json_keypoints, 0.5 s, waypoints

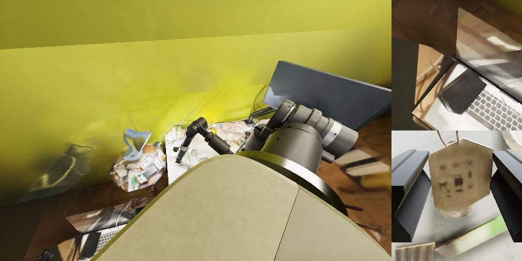R 519 -341 86, 31 11 -95, 52 -85 8, 36. L 596 409 98, 74 1 -68, 1 -100 0, 78. Base. Head -49 46. Camera 98 -46 876, 46 -52 -72, -75 -67 0
{"right": {"points": [481.8, -353.4, 199.0, 504.2, -316.9, 83.4, 533.5, -364.3, 87.7]}, "left": {"points": [507.4, 407.4, 178.5, 596.4, 359.8, 97.3, 595.4, 457.4, 97.7]}, "base": [0.0, 0.0, 0.000], "head": [-0.851, 0.800]}

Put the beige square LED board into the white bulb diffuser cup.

{"right": {"points": [526.1, -388.7, 183.5, 576.6, -346.3, 80.4, 592.4, -391.9, 80.7]}, "left": {"points": [507.5, 406.7, 178.7, 596.4, 359.0, 97.4, 595.7, 456.6, 97.9]}}
